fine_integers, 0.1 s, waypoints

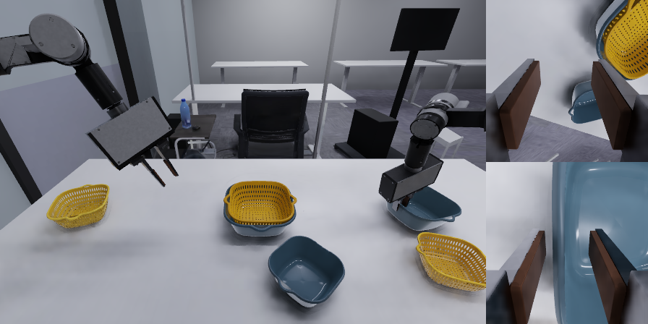R 680 -470 72, 23 -24 -94, 26 -92 30, 25. L 575 180 247, 1 -41 -91, 68 -66 31, 30. Base. Camera 129 -1 537, 87 1 -49, 1 -100 -1
68044,-47013,7217,28181,4312,2742,2484,57488,18040,24675,25461,10071,-1989,2957,0,0,0

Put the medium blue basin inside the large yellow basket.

68044,-47013,7017,28185,4331,2749,0,57436,18075,24626,25433,10068,-2031,2952,0,0,5
